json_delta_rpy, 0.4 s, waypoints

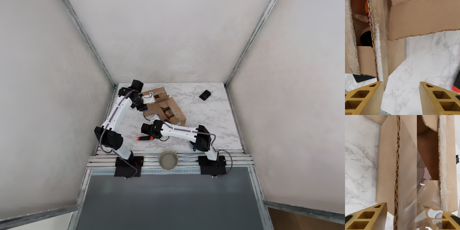R 224 37 174, 67 -21 -71, 39 -71 58, 33. L 345 190 235, 31 -16 -94, -91 -32 -25, 39. Camera -157 1 984, 49 -1 -87, -1 -100 1

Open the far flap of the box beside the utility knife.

{"right": {"position": {"x": 10.8, "y": -2.2, "z": 8.7}, "rotation": {"roll": 0.9, "pitch": -1.1, "yaw": -0.4}, "grip": 0.16}, "left": {"position": {"x": 19.4, "y": 9.9, "z": 14.1}, "rotation": {"roll": 0.8, "pitch": -4.2, "yaw": 2.6}, "grip": 0.41}}
